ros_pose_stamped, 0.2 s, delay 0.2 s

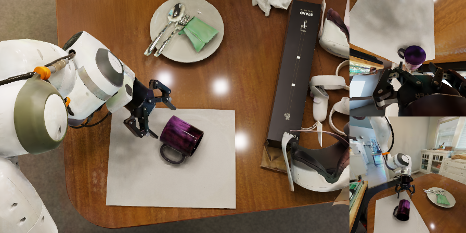R 418 -172 83, -34 -62 -71, 88 -48 0, 87. Camera 15 -216 1390, 31 1 -95, 4 -100 0
pose: {position: {x: 0.4179, y: -0.1722, z: 0.0833}, orientation: {x: 0.795, y: 0.472, z: -0.329, w: 0.195}}
gripper: {position: 0.0870}

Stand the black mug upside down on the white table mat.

pose: {position: {x: 0.4106, y: -0.1864, z: 0.0639}, orientation: {x: 0.796, y: 0.469, z: -0.330, w: 0.193}}
